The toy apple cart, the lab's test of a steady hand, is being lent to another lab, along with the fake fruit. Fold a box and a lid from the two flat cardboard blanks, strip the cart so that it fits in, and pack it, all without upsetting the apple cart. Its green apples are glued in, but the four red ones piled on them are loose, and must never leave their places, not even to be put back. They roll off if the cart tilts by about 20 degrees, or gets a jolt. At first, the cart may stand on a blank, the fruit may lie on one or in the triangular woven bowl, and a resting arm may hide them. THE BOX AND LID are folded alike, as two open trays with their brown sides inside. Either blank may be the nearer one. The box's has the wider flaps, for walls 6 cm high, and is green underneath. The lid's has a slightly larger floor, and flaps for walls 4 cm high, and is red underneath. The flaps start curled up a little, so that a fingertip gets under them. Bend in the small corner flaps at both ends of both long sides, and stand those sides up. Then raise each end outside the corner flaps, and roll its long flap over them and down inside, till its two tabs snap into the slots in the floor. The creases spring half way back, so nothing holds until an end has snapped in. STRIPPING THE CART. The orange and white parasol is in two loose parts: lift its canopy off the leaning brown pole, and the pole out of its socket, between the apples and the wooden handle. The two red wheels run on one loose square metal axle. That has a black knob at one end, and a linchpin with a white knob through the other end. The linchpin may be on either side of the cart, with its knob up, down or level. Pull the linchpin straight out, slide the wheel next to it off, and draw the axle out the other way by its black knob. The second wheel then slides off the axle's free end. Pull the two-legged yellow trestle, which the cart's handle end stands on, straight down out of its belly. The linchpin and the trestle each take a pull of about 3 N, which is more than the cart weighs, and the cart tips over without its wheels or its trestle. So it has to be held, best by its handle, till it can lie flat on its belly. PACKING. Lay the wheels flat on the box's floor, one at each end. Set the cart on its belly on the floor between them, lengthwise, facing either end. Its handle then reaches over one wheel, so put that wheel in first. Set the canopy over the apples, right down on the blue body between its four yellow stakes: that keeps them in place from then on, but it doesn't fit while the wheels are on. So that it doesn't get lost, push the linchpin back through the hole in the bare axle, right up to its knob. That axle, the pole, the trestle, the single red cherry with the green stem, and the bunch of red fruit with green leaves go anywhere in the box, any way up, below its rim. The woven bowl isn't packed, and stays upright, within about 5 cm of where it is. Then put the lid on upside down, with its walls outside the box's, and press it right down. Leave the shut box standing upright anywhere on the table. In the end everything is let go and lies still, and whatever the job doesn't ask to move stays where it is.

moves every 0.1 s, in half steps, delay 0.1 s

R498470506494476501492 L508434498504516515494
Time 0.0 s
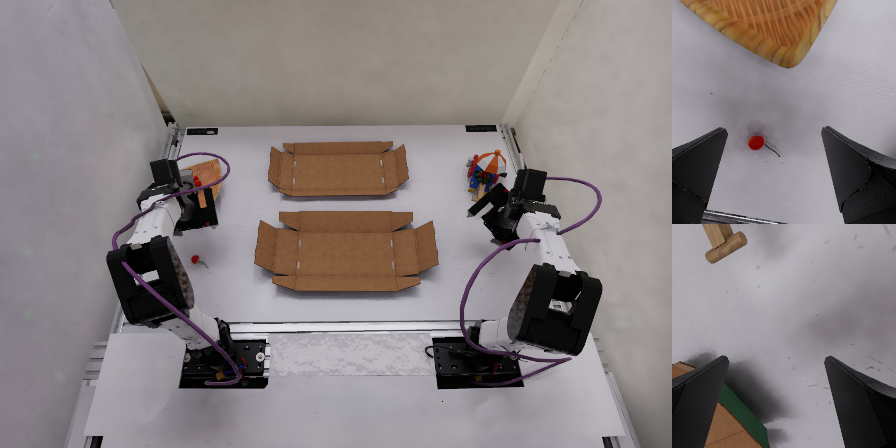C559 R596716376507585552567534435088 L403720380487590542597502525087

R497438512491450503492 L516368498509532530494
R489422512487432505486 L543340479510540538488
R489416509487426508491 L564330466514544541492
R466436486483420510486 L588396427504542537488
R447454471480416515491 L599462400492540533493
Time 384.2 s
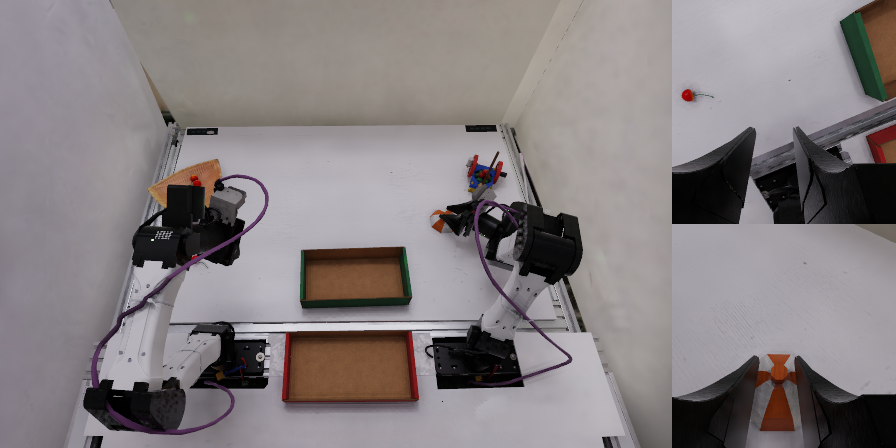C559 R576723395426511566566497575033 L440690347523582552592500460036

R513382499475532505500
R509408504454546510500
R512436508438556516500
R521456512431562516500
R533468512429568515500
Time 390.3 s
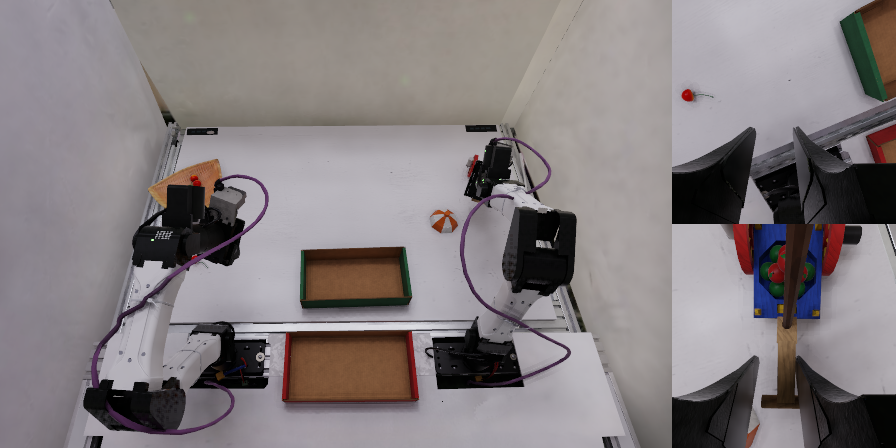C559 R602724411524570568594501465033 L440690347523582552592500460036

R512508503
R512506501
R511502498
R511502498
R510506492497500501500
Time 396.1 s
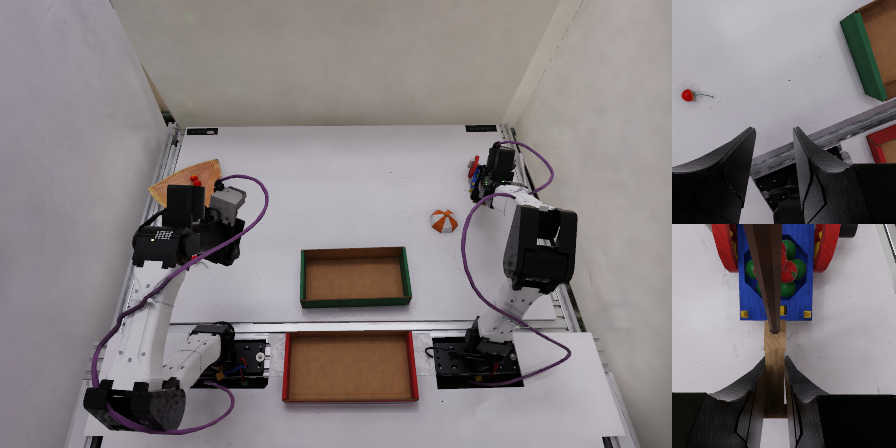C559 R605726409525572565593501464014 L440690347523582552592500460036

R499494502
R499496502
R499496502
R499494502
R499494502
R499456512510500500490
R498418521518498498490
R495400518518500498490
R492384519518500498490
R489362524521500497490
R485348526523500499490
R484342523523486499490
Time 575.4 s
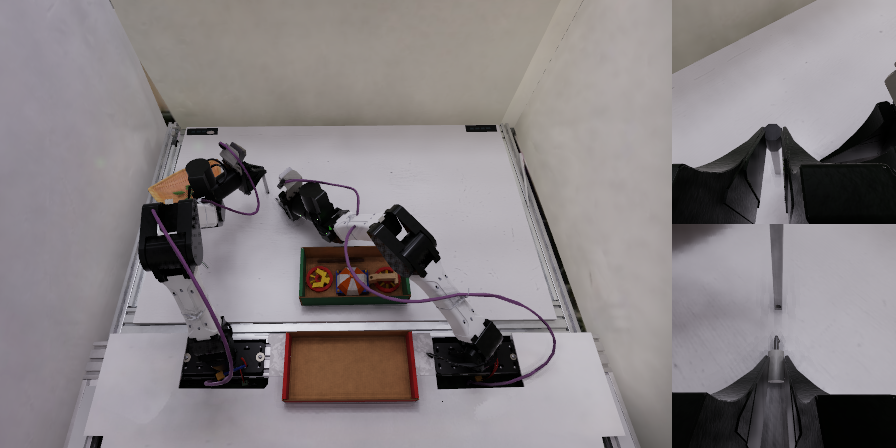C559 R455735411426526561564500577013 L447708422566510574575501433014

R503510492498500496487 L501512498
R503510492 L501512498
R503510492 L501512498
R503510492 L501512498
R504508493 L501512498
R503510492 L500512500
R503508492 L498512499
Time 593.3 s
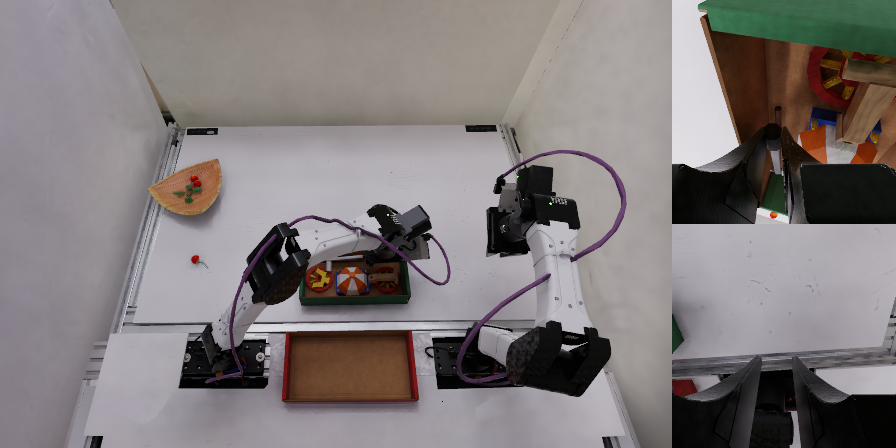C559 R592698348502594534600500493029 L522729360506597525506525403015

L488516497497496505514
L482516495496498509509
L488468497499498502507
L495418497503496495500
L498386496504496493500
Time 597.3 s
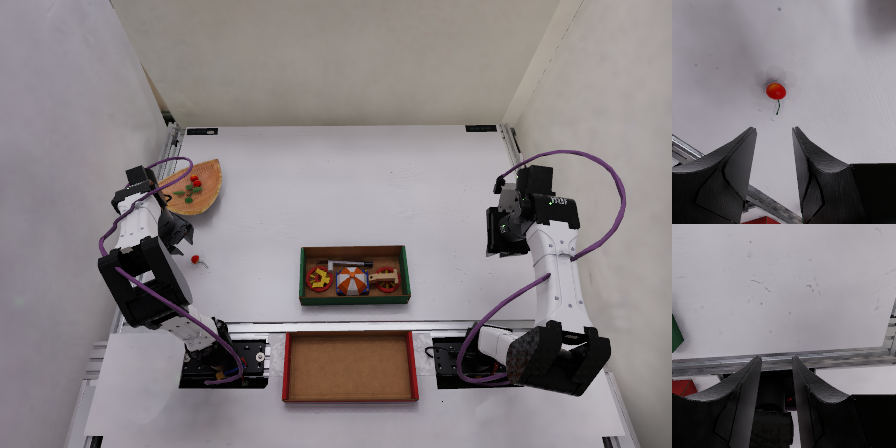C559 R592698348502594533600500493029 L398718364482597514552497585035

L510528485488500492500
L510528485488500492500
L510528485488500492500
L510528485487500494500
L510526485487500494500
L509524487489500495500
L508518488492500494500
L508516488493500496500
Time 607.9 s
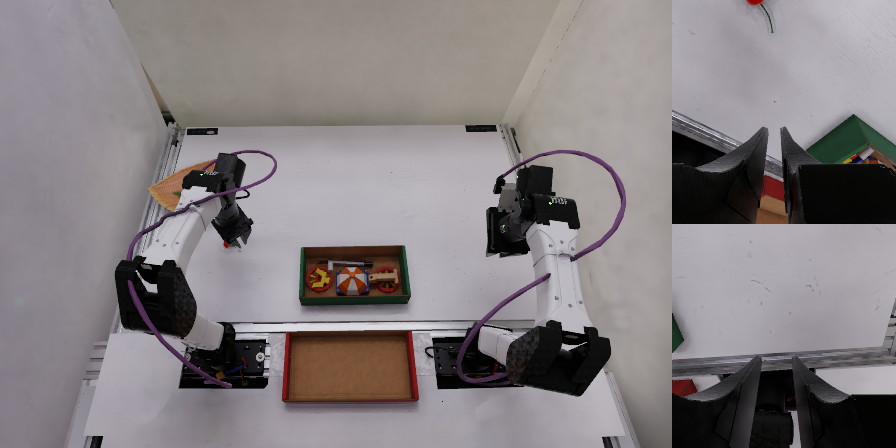C559 R592698348502594533600500493029 L441709362485597518580501560014

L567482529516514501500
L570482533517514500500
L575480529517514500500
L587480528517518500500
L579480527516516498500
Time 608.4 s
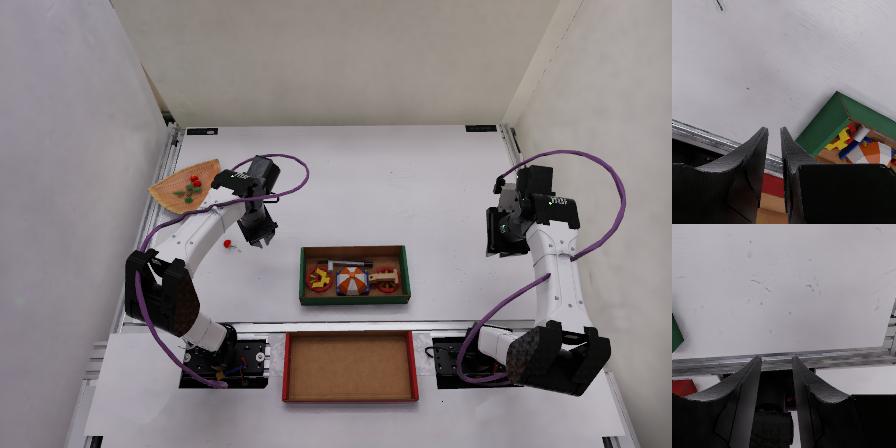C559 R592698348502594533600500493029 L454709362487597522588501548014

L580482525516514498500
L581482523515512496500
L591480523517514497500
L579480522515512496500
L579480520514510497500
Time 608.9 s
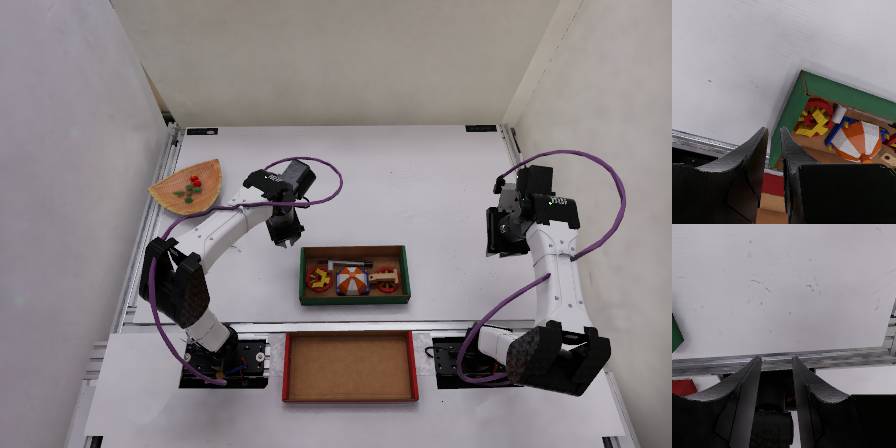C559 R592698348502594533600500493029 L472709361490596526595501533014

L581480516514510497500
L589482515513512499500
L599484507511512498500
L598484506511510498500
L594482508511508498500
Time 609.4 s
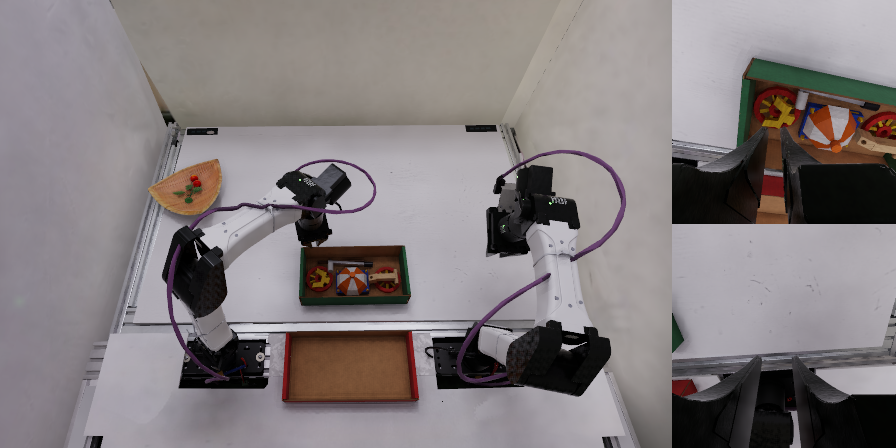C559 R592698348502594533600500493029 L489709361493595530598500522014

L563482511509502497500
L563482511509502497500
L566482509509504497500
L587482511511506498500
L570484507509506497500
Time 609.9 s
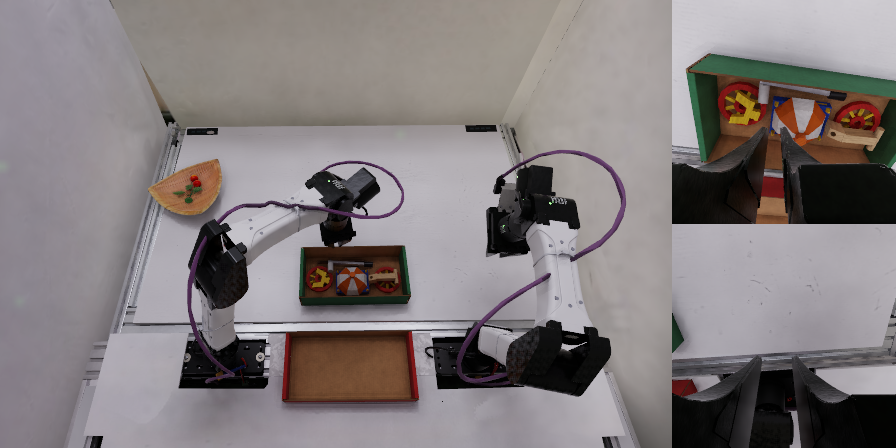C559 R592698348502594533600500493029 L503708362495594532599500516014

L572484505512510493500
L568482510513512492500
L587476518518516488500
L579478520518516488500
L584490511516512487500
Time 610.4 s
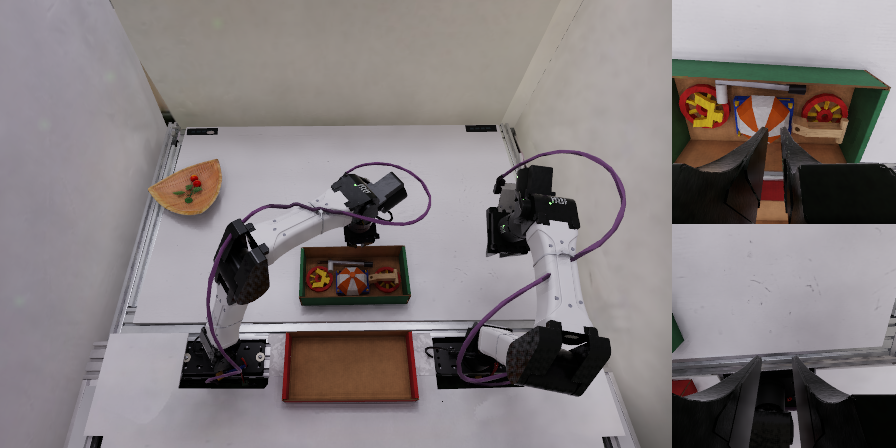C559 R592698348502594533600500493029 L517709361501593536600496507014

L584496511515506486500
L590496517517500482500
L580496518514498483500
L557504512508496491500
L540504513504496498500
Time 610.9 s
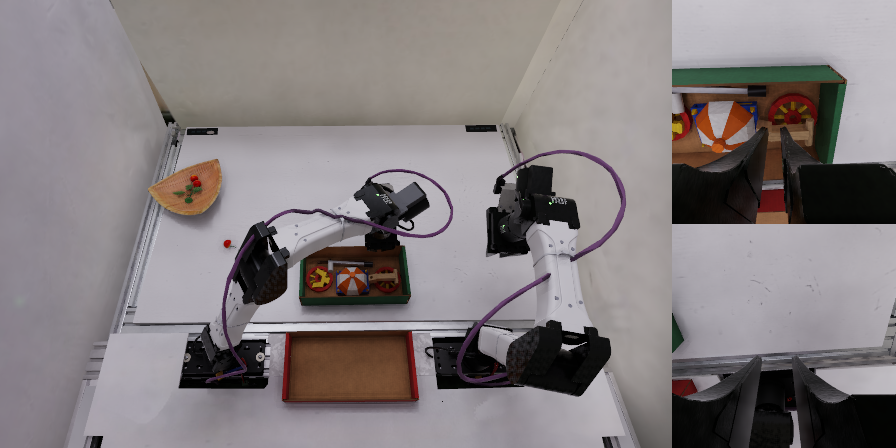C559 R592698348502594533600500493029 L529713360505592538600493502014

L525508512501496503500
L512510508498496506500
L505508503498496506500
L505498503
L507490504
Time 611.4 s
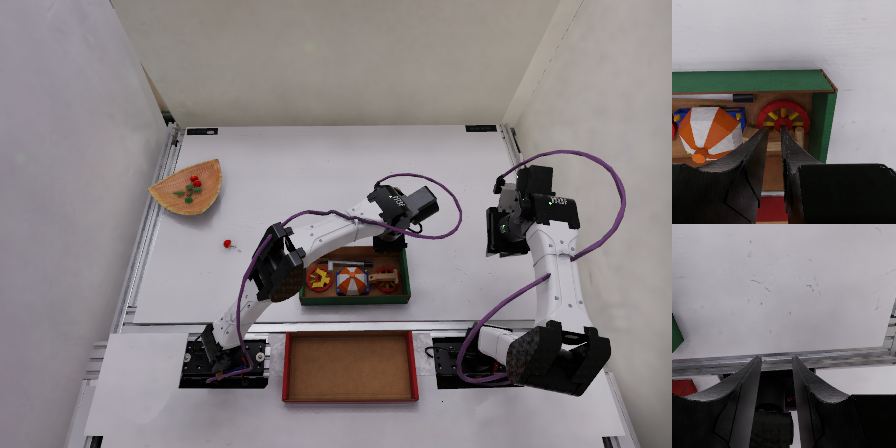C559 R592698348502594533600500493029 L531717360501593536600498502014

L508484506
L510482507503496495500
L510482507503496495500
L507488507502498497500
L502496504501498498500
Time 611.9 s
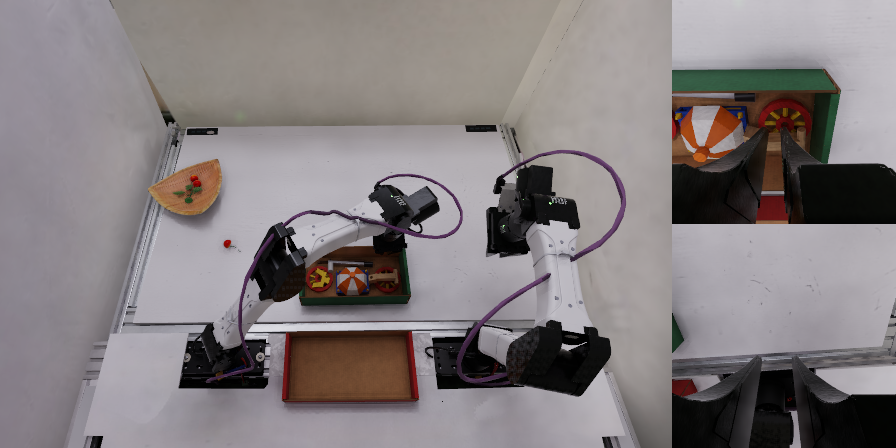C559 R592698348502594533600500493029 L531717360500594535600499503014

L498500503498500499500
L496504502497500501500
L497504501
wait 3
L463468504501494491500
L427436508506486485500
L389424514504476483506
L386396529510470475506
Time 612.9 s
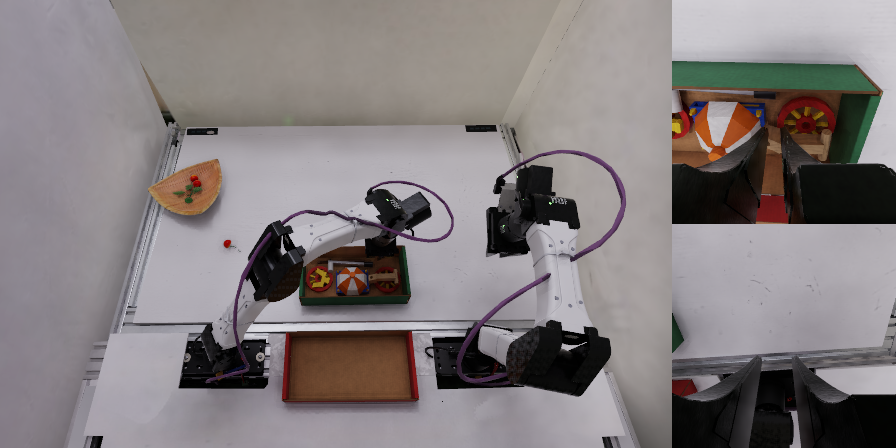C559 R592698348502594533600500493029 L519720358493595530600505506015

L389404538511470473507
L384436532507474483500
L380464530501474488506
L379472532500472490500
L378472533501468488506
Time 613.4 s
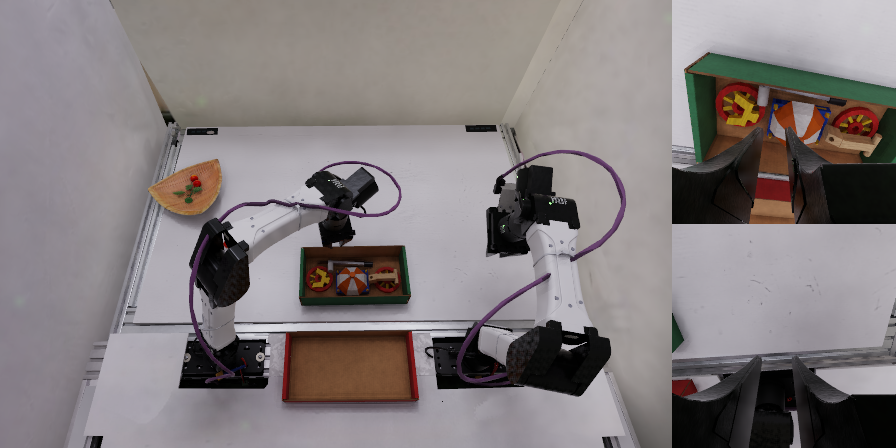C559 R592698348502594533600500493029 L493711363492596528596500527025

L377468532503466488500
L378470531506466487506
L376474529506464487500
L376482529505462489506
L375486531505460489500
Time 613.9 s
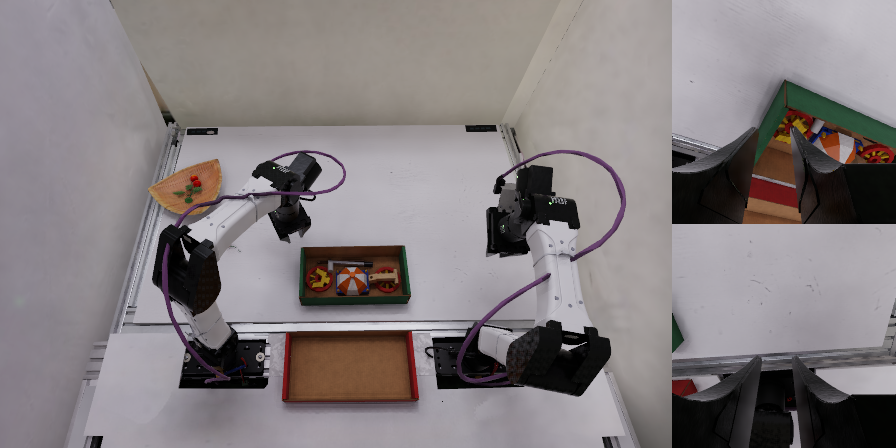C559 R592698348502594533600500493029 L466710368488597522586500551033

L375490531505452489500
L376492529508446488500
L382502528507444490500
L390514527504446491500
L387526527504454493500
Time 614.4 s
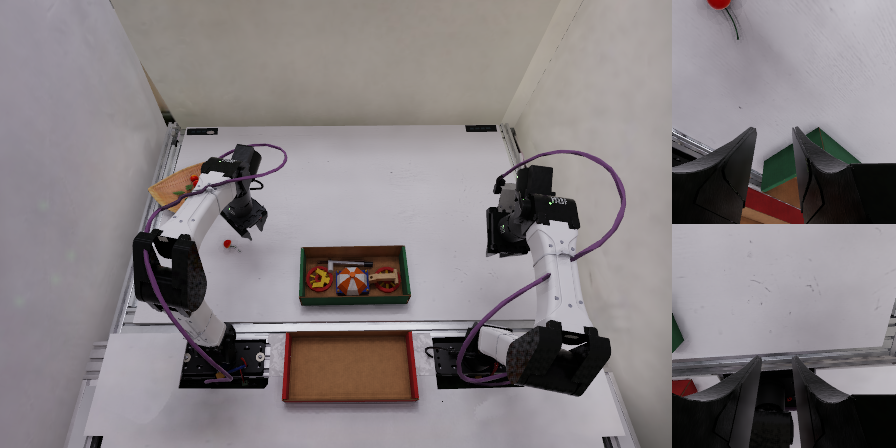C559 R592698348502594533600500493029 L440713372484598513563500578035

L379540529504462493500
L394548527503476495500
L414548526504490498500
L456528526508502498500
L481510524510506500500
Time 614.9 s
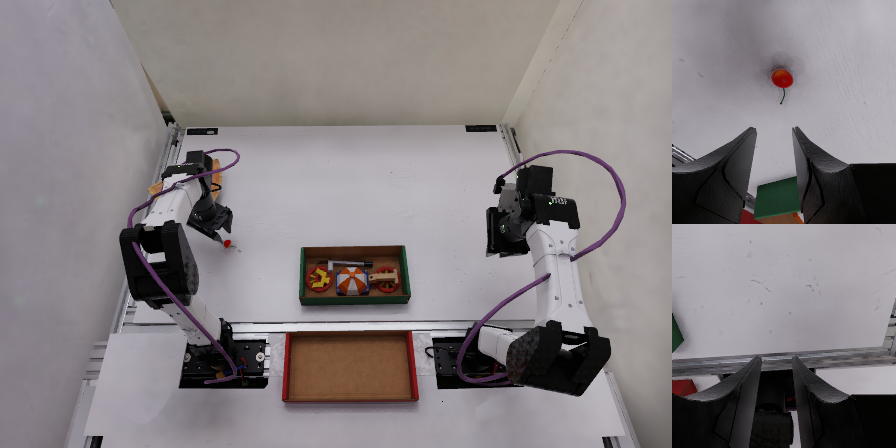C559 R592698348502594533600500493029 L420721373484599507546501589035

L495498521510504500500
L496494517510502500500
L497498508504500501500
L498500499500500500500
hold
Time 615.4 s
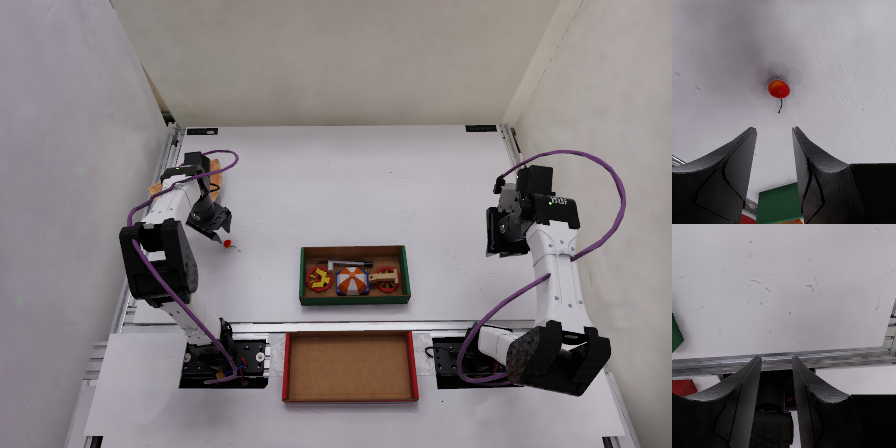C559 R592698348502594533600500493029 L420722374485598509548500588035

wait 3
L496516509503492499500
L492532519506484502500
L488548521507478504500
L483552525508474506500
L481534524510480507500
L480528525510484507500
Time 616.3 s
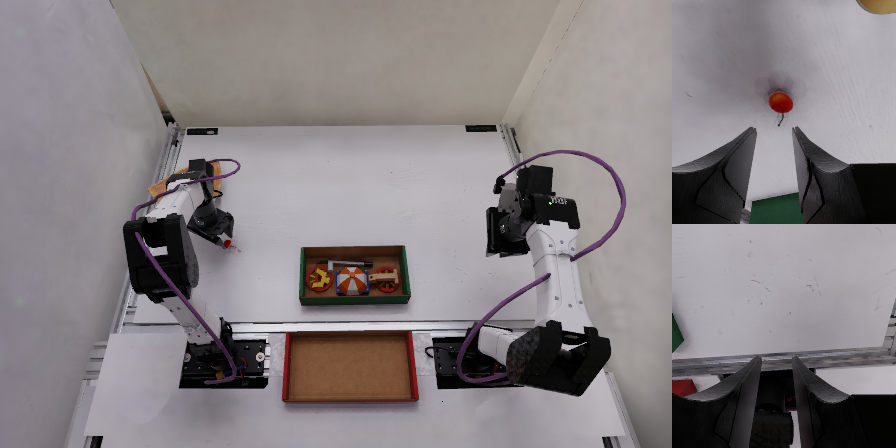C559 R592698348502594533600500493029 L420730374485599505541501591035

L480524525510488507500
L483528522508490506500
L485522519507492507500
L486518517507494507500
L485512519508496506500
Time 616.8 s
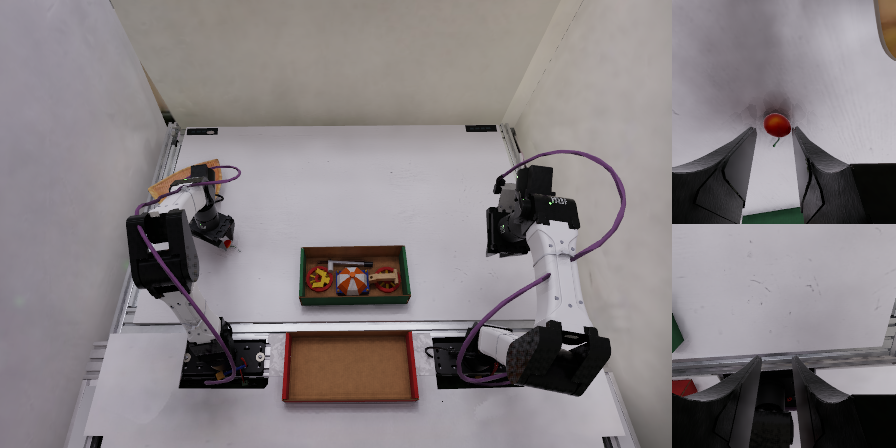C559 R592698348502594533600500493029 L419735375484599506539501592035

L486514517508496506500
L485510514505496506500
L487506513505496506500
L488500514505496506500
L487498513505496506500
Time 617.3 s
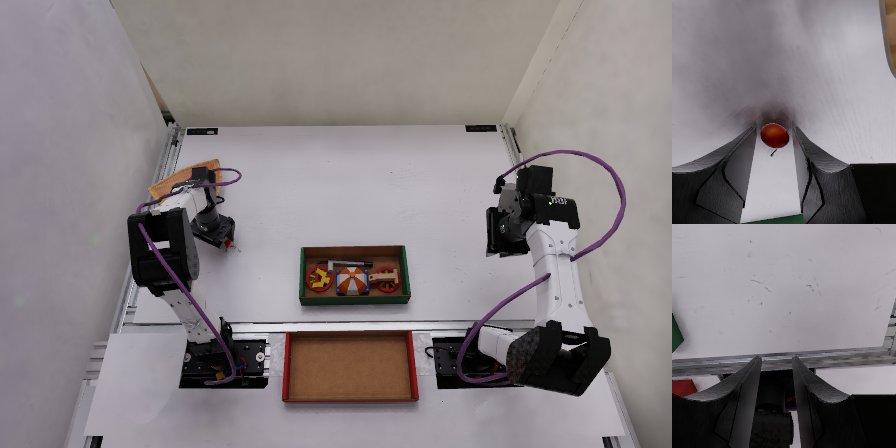C559 R592698348502594533600500493029 L419737376484598507539500592035

L493498507503498502500
L498498503500500500500
L500500500
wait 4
L499498502501500498489
L499498502501500498489
L499498502501500498492
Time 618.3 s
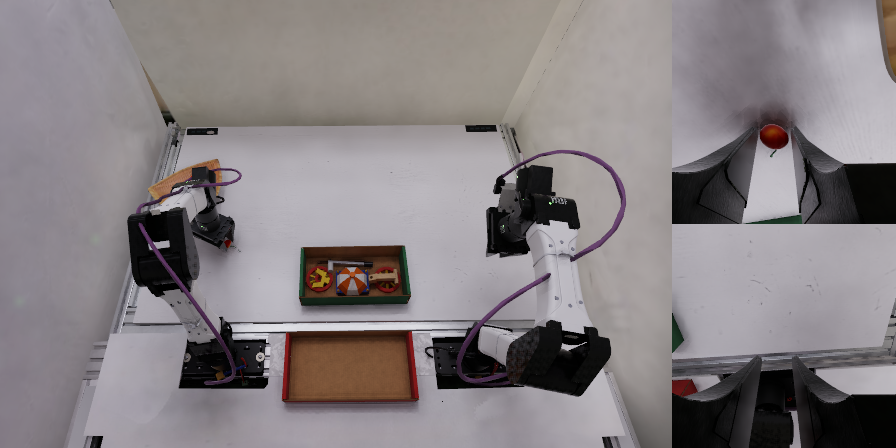C559 R592698348502594533600500493029 L419737376484598507539500592025

hold
hold
hold
L499498502500500500489
L502498501500500500489
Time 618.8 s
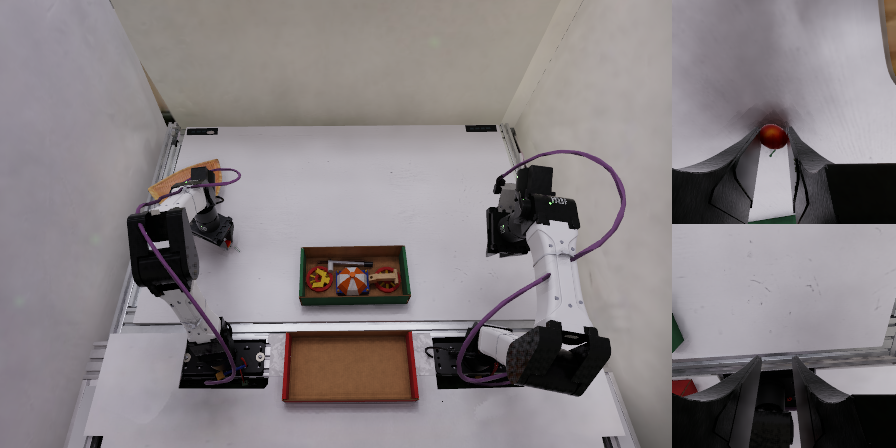C559 R592698348502594533600500493029 L419737376484599507539500592024

L502498501500500500491
L501498503500500500491
L501498503500500500491
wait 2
L499472516509500501490
L497446529518500502490
L497426529518500502490
L499410526518498502490
